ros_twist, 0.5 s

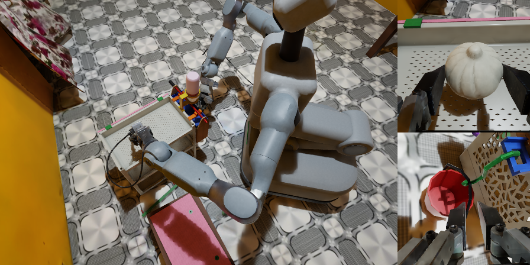R 351 -84 179, 10 70 -71, 75 41 52, 15. L 596 227 449, 60 -57 -55, -69 -73 0, 59. Camera 208 707 1366, 9 -49 -87, -98 -18 0

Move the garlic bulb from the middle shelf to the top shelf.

right_twist: {linear: {x: 0.000, y: 0.000, z: 0.000}, angular: {x: 0.00, y: 0.00, z: 0.00}}
right_gripper: {position: 0.016}
left_twist: {linear: {x: 0.000, y: -0.001, z: -0.030}, angular: {x: 0.00, y: 0.00, z: 0.00}}
left_gripper: {position: 0.019}
